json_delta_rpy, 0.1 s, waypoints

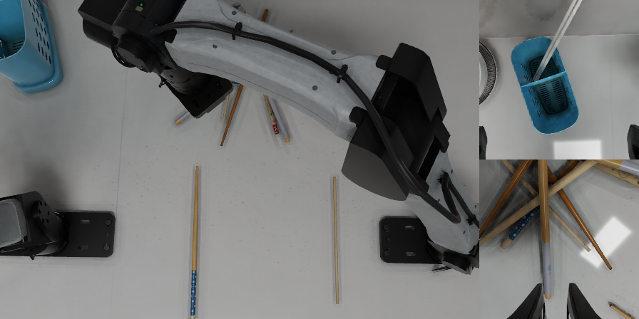R 214 67 86, 7 -12 -99, -77 -63 2, 18. L 278 352 294, 45 -2 -89, -2 -100 1, 98. Camera -2 6 712, 18 1 -98, 2 -100 -1

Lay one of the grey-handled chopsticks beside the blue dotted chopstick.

{"right": {"position": {"x": 8.5, "y": -3.1, "z": -8.5}, "rotation": {"roll": -0.7, "pitch": -1.4, "yaw": -0.8}}, "left": {"position": {"x": -0.1, "y": 0.0, "z": 0.1}}}
